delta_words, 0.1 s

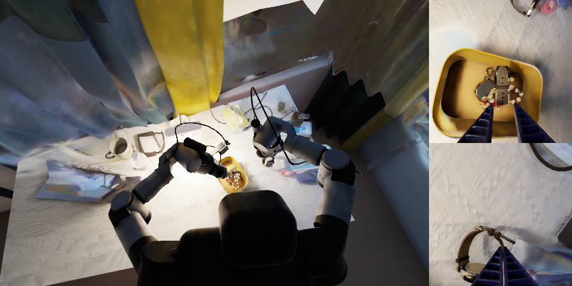R 250 1253 421, 19 98 8, 90 -20 38, 4. L 40 1221 332, 60 80 4, 61 -43 -66, 27. Camera 1308, -1 93 36, 100 1 0

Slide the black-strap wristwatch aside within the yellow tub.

R right 0 close 4 L right 3 down 3 away 1 tipaway 0 open 1
